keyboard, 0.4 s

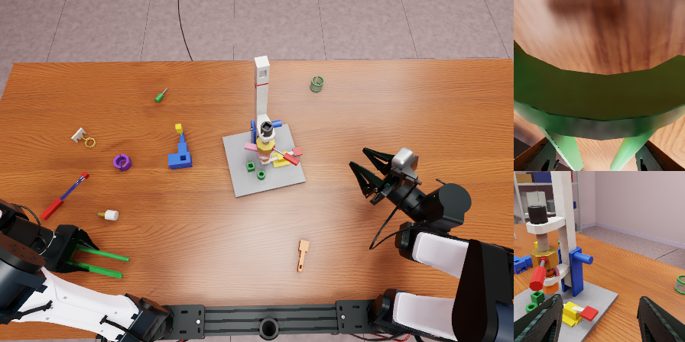R 234 605 273, -70 0 72, 72 1 70, 46. L -402 754 75, 46 86 -22, 20 13 97, 50. Camera 795, 1 93 38, 100 -1 0

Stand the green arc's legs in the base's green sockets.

L> d19 r35 w90 i13 e12 j17 x42
